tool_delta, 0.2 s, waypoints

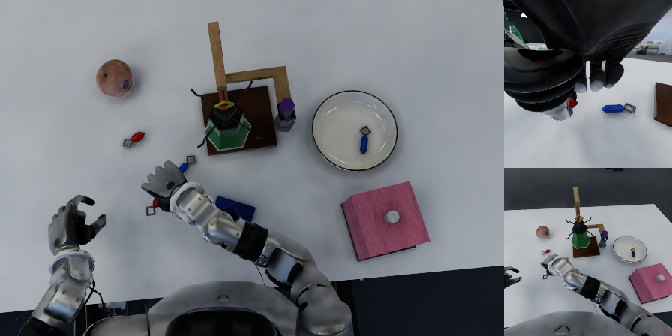R -183 912 180, -13 98 -12, 70 0 -71, 15, tips -11 -81 135, -10 -109 133, 0 -77 86, 15 -79 83, 27 -83 74. L -298 880 148, 49 74 46, -69 0 72, 27, tips 0 77 133, -3 117 132, 6 81 80, 21 84 75, 35 84 71. Camera 956, 0 97 26, 100 0 0

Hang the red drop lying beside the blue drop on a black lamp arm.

R505512469501500502490t500501500i500499500 L499500500500500500504t500501500i500499500m500500500r500500500
